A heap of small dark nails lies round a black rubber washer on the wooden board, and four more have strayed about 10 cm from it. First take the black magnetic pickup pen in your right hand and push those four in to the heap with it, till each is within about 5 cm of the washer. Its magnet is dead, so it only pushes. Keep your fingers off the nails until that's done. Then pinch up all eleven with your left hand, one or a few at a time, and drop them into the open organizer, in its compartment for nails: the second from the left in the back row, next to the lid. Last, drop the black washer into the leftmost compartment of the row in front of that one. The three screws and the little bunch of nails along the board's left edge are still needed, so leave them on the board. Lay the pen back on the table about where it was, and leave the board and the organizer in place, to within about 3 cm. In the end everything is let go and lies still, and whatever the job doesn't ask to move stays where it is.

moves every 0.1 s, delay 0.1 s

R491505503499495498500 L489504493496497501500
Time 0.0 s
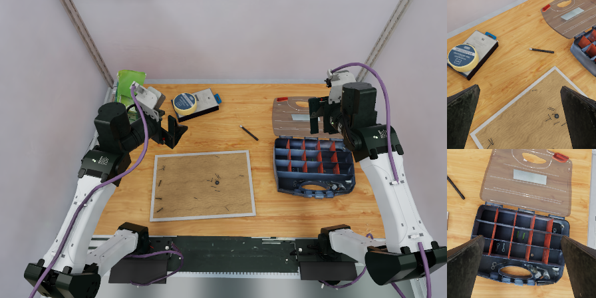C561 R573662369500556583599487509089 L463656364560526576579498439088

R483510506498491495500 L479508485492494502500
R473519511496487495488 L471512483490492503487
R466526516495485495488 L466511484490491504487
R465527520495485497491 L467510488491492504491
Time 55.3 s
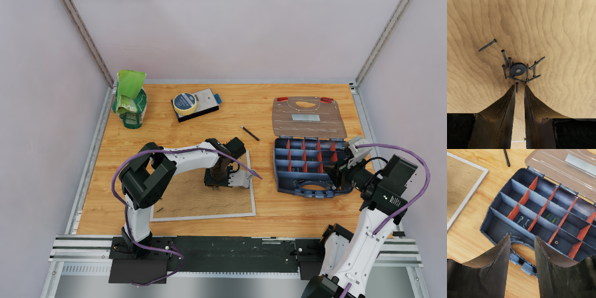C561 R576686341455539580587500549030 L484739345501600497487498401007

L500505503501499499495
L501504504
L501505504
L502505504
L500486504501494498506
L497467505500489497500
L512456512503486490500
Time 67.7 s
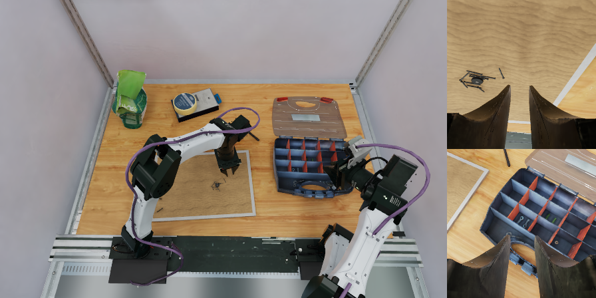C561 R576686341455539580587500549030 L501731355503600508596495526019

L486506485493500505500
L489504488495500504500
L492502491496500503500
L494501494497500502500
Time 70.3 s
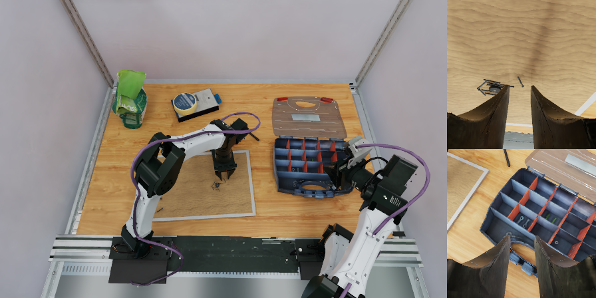C561 R576686341455539580587500549030 L497736353497600501599502516022

L507500501502503498500
L506503503
L505506503
L505509504
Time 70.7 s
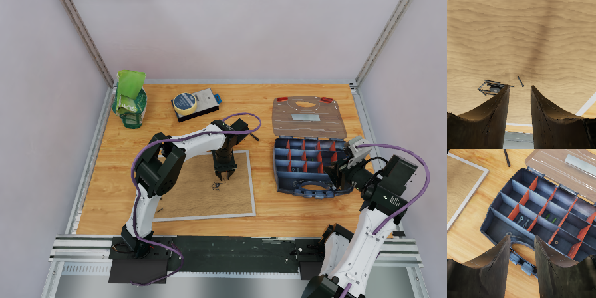C561 R576686341455539580587500549030 L497736353498600501599502514022

L504509504
L504509503
L502509502
L502507502
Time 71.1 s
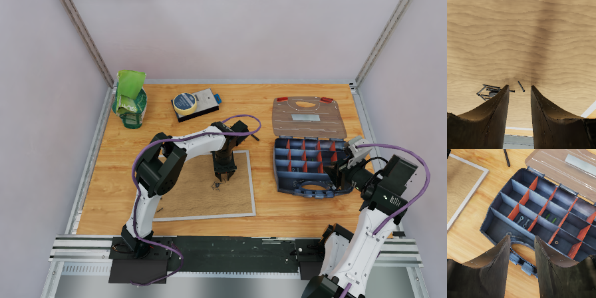C561 R576686341455539580587500549030 L496738352497600501599502513022

L503506503
L502506502
L502506502
L502506502
L501506502
L502506501
L502506501
L501506501
L501506502501500499495
L502506502501500499495
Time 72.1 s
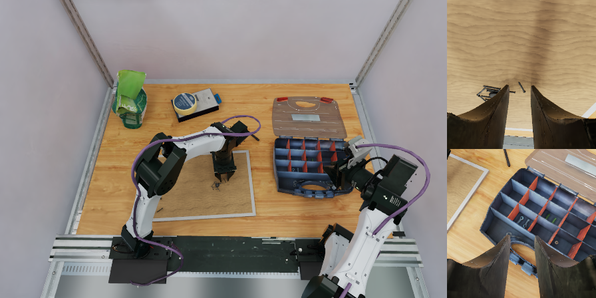C561 R576686341455539580587500549030 L496739352498600502599502513022

L501505502501500499492
L501506502501500500492
L500506503501500500493
L499505502501500501494
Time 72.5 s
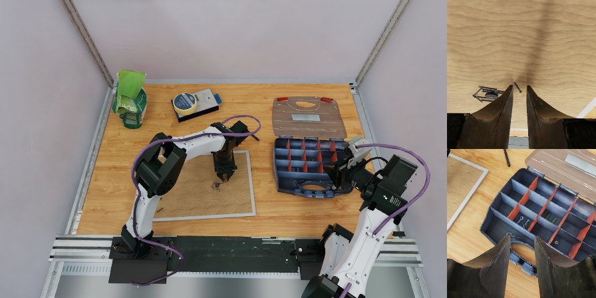C561 R576686341455539580587500549030 L498739353500600502599500513012

L498505502501500501495
L497505502501500501495
L496505502501500502495
L496506502
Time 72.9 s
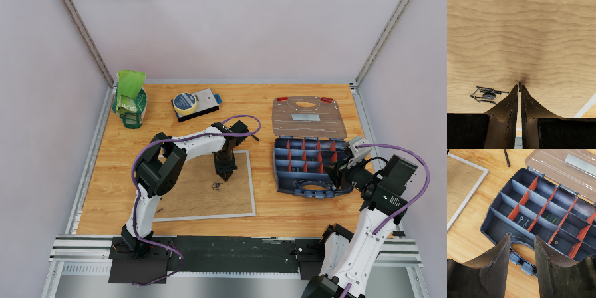C561 R576686341455539580587500549030 L498739353501600502599499513002

L496505502
L496505502
L496505502
L496505502501500502506
L496505502
L496505502
L496505502
L496505502
L496505502
L496505502
L496505501
L494487501503502504500
L491469501506504506500
L502457507511508502500
L516445515516512498500
L535442527522512489500
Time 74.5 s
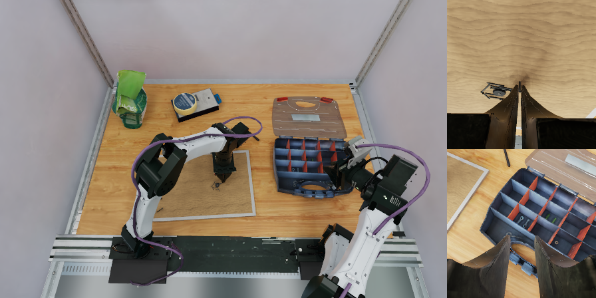C561 R576686341455539580587500549030 L496737351495600503599505509002

L545445535525511483500
L536457529520508485500
L538468529519509486500
L544472530520512487500
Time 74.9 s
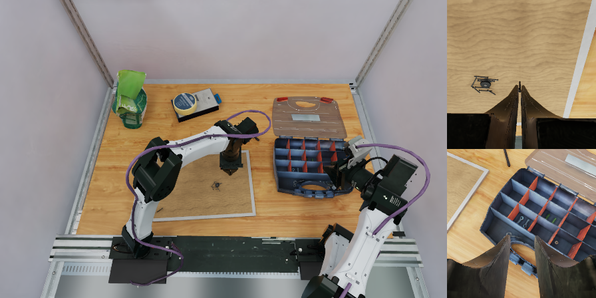C561 R576686341455539580587500549030 L503729355502599516600498498002

L553469532523515486500
L559465534525517485500
L560464535525517484500
L558465535525517485500
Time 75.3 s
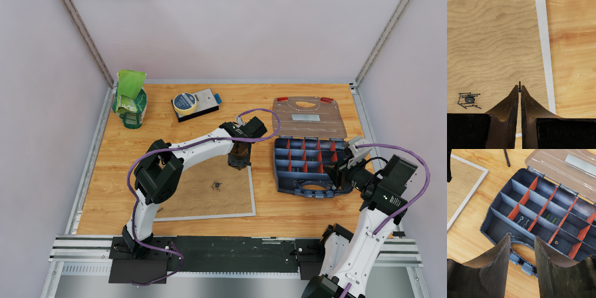C561 R576686341455539580587500549030 L513726360513595530598492482002

L557465535525517485500
L559463535526518484500
L562461532525519483500
L564458530524520481500
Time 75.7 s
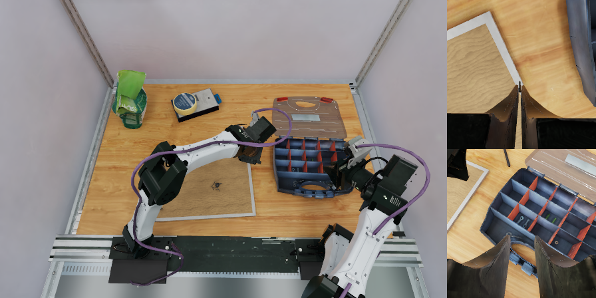C561 R576686341455539580587500549030 L525723365526587541593490464002

L565456530524520481500
L566454530524520480500
L554457524519515482500
L554456522520516482500
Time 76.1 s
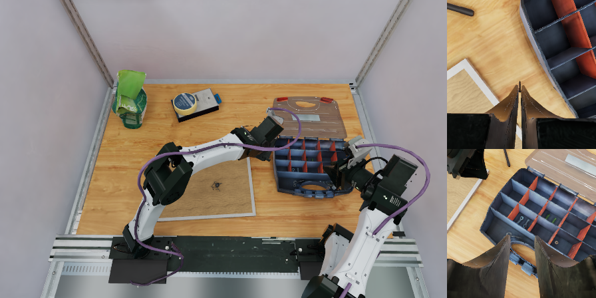C561 R576686341455539580587500549030 L537720371540578549584490447002

L555453522521517482500
L562450525523519481500
L554453520519515482500
L554451520520516482500
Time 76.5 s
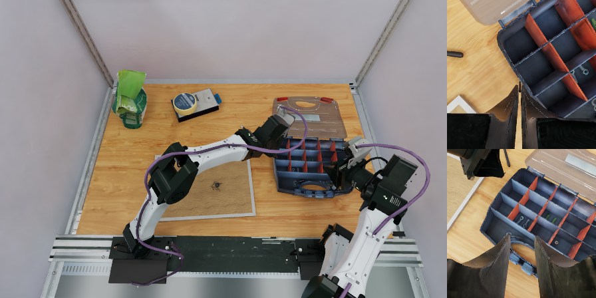C561 R576686341455539580587500549030 L546717375551568552576493435002

L550450523521517481500
L553447530523518480500
L549461525519515483500
L543472516514511487500
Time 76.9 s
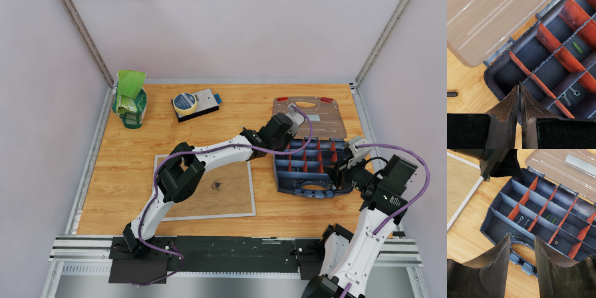C561 R576686341455539580587500549030 L556715380562558552566498425002

L533477511509507489500
L532473510508505487500
L533466512509503484500
L535460513510503481500
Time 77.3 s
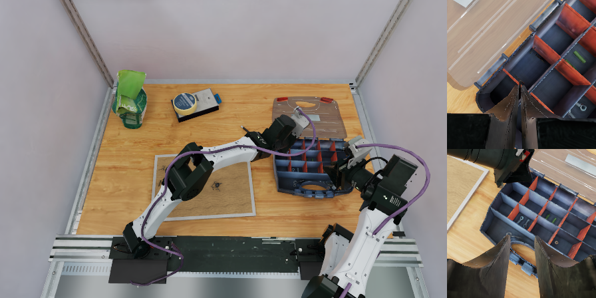C561 R576686341455539580587500549030 L561721382564556552562501422002

L533458512509503482500
L528460508508504484500
L524461505507505486500
L522463501507506488500
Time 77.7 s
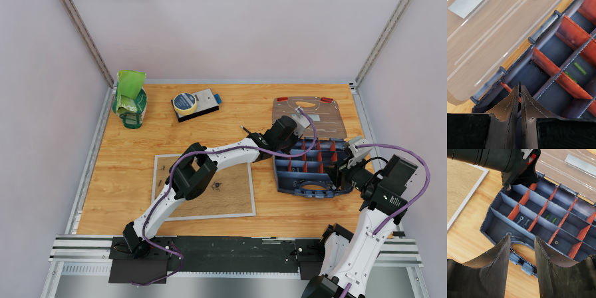C561 R576686341455539580587500549030 L564722384567552553562501422002

L520467500506507489500
L519470499506507490500
L518471499505506490500
L517471499505505490500
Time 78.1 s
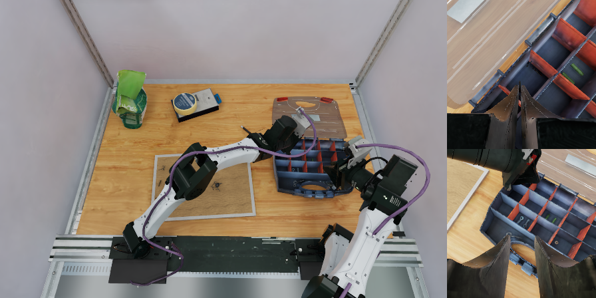C561 R576686341455539580587500549030 L565721384568551552560501420002

L517472500505505490500
L517471500505505490500
L517472500504504490500
L516472500504504490500
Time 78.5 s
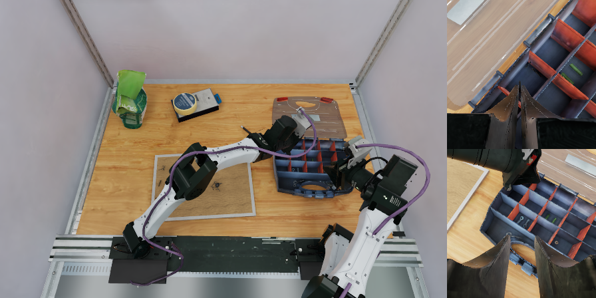C561 R576686341455539580587500549030 L565721384569551552559502419002

L516472500504504490500
L516472500504504490500
L516472500504504490500
L516472500504504490500
L516472500504504490500
L515473501504503491500
L512476501504502493500
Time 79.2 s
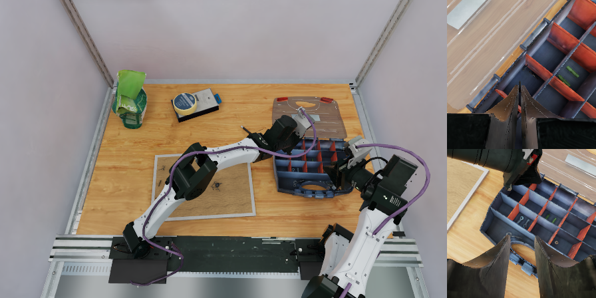C561 R576686341455539580587500549030 L566720383571549550558501418002

L509479502503501494500
L506482503503500495500
L505483504502500496500
L504483504502500496500
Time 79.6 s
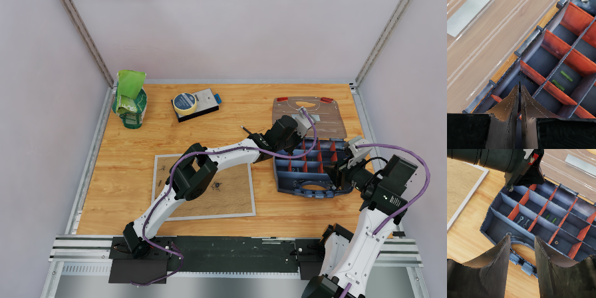C561 R576686341455539580587500549030 L568718383573547550556500417002

L504484503502500497500
L504484503502500497500
L504484504502500497500
L504484504502500497500
L504484504502500497500
L503484504502500497500
L503484504502500497500
L503486504502500497500
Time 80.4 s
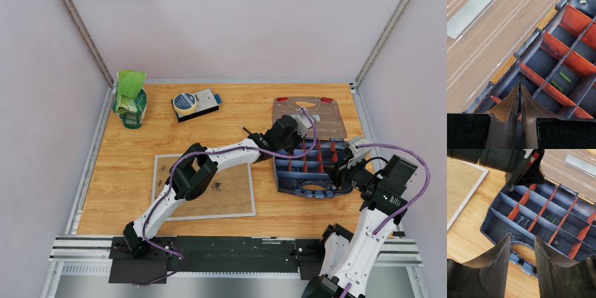C561 R576686341455539580587500549030 L568718383574546550556500417002

L503487503502499497500
L502487503502499497500
L502487504502499497518
L502487504502499497518
L502487503502499498514
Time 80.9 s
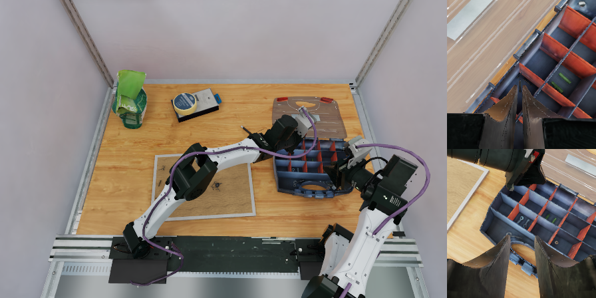C561 R576686341455539580587500549030 L569717383574546550556500417011

L502487503
L502487503502499498500
L502487503502499498500
L502487503502499498500
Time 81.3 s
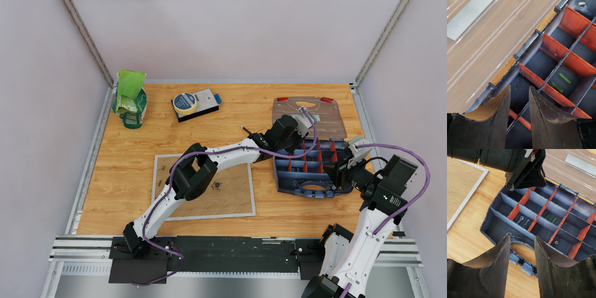C561 R576686341455539580587500549030 L569717383574546550556500417019

L487487502497495502500
L472487500493491506500
L458485497489488508500
L448479494488486509500
L446476492488486509500
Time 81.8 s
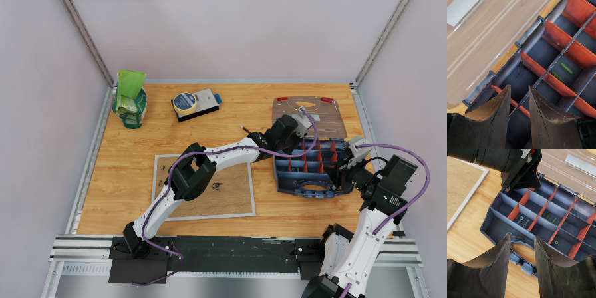C561 R576686341455539580587500549030 L565718381570552549558498419019

L443480490487486510507
L440489488486485512507
L437499484484486514506
L436504480483486515500
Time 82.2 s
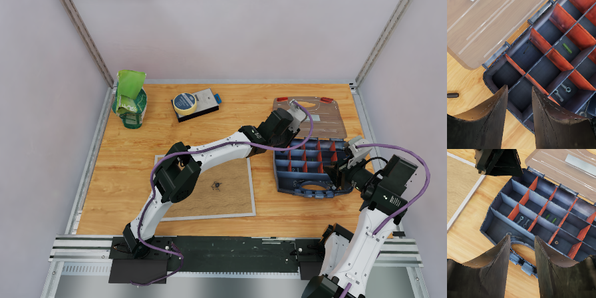C561 R576686341455539580587500549030 L554710377562561549565495424025

L436504479483486515500
L438504479484486515500
L437504478484486515500
L436506477484486515500
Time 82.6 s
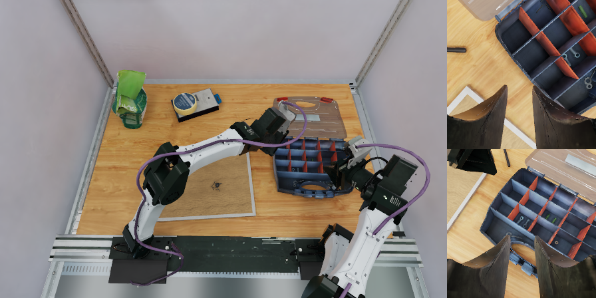C561 R576686341455539580587500549030 L541710371551574544571493430026

L437508476484486515500
L437509475483487515500
L438511473482487514500
L442511473483488513500
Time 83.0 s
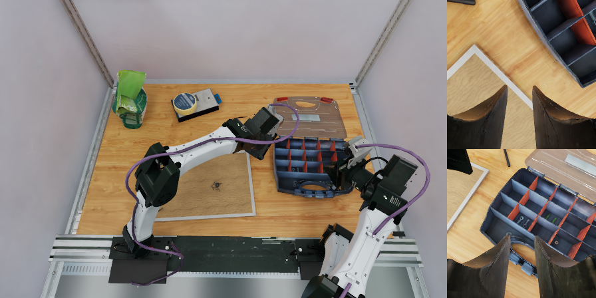C561 R576686341455539580587500549030 L529712365539584538578492437026

L441513471482488514500
L442513471482488514500
L443514471483488514500
L441515470482488514500
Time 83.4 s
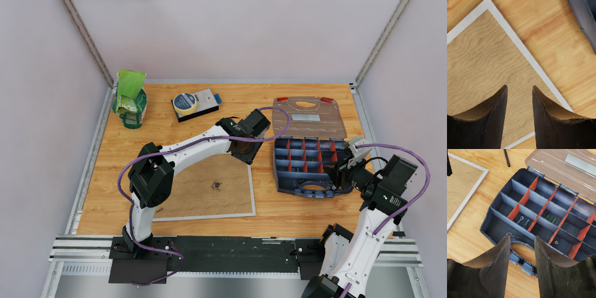C561 R576686341455539580587500549030 L516715360527592529583493445026

L441514469482488514500
L444512470483488514500
L443512469483488514500
L443512468483488515500
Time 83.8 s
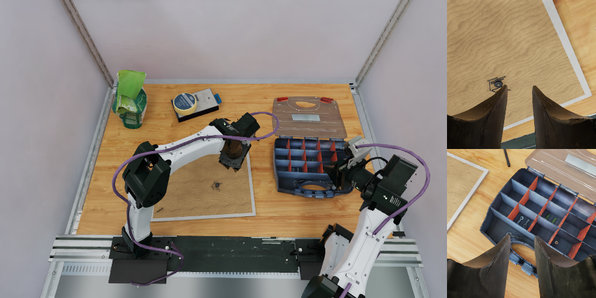C561 R576686341455539580587500549030 L504720354515597518588495453026

L444512468483488514500
L455516475485489512500
L467518482488491510500
L476519486490492508500
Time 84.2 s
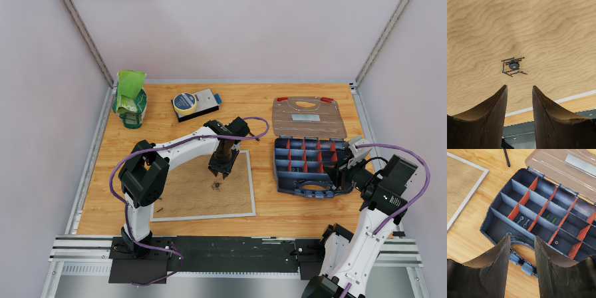C561 R576686341455539580587500549030 L494725349505599509592499460026

L480521488491494507500
L481524488491494508500
L481524489491494508500
L483518490493494507500
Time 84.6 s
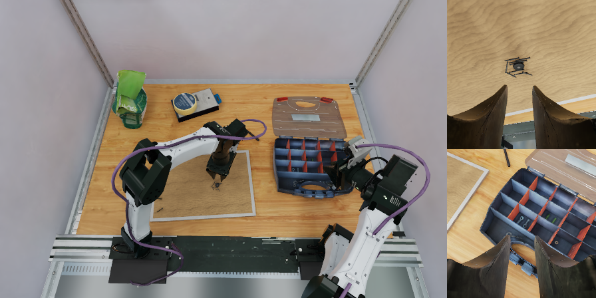C561 R576686341455539580587500549030 L492729348503600505593499463026

L487513491495497505500
L489510491496499504500
L492509492497501503500
L494509491497502503500
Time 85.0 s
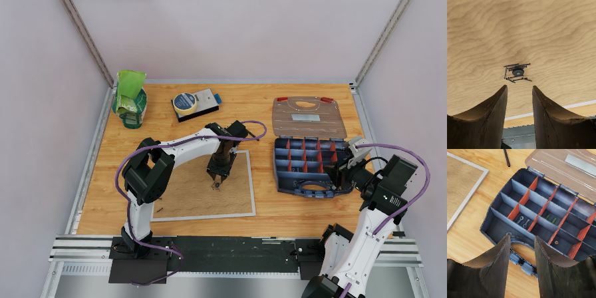C561 R576686341455539580587500549030 L492731349503600505593499464026

L493509490496503504500
L490509489496502505500
L488509488495501505500
L488508488495501505500
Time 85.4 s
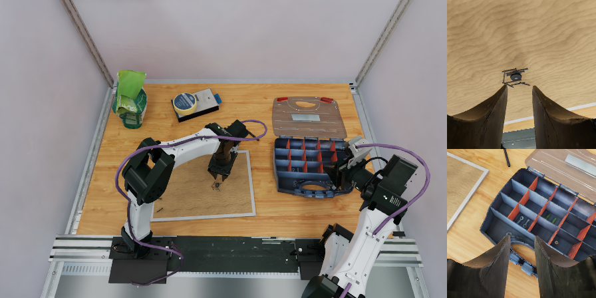C561 R576686341455539580587500549030 L493731350505600507593498462026

L487509488495500506500
L486509487494500506500
L486508487494500506500
L486508487494500506500
L486509487494500506500
L486509487494500506500
L486508487494500506500
L486508487494500506500
L486509487494500506500
L486508487494500506500
L486508487494500506500
L486509487494500506500
L486509487495500506500
L486509487495500506500
L486509487494500506500
L486508487494500506500
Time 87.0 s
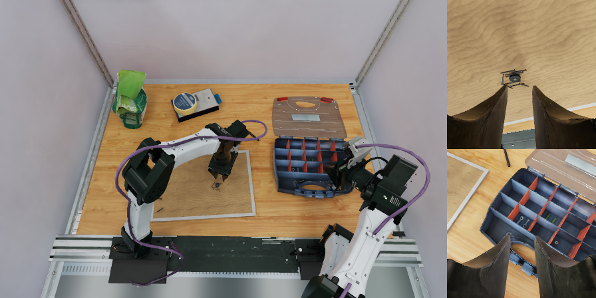C561 R576686341455539580587500549030 L494731350505600507592498462026

L486508487494500506500
L486508487495500506500
L486508487495500506500
L486508487494500506500
L486508487494500506500
L486508487494500506500
L486508487494500506500
L486508487495500506500
L487508488495500506500
L489506490496500505500
L491504493497500504500
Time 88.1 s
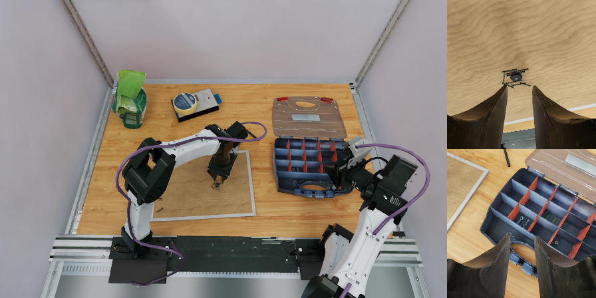C561 R576686341455539580587500549030 L493732349504600505593498462026

L492503493497500504500
L492502493497500504500
L492502493497500504500
L492502493497500504500
L492505493497499504500
L492509493497499504500
L492512493497498503500
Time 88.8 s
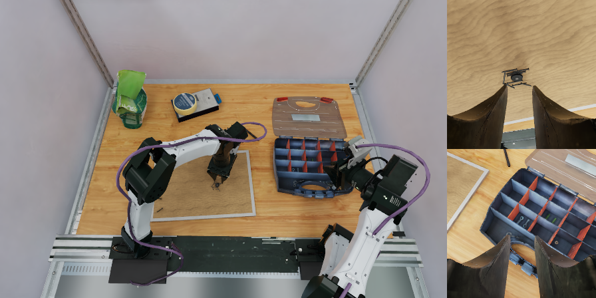C561 R576686341455539580587500549030 L493733349503600505593499462026

L493513493498498503500
L495510495
L497506498500500501500
L499507500
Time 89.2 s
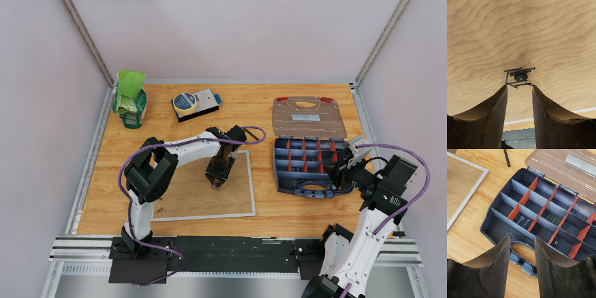C561 R576686341455539580587500549030 L490735346500600502593500462026

L499509500
L499511500
L498510499
L497510498
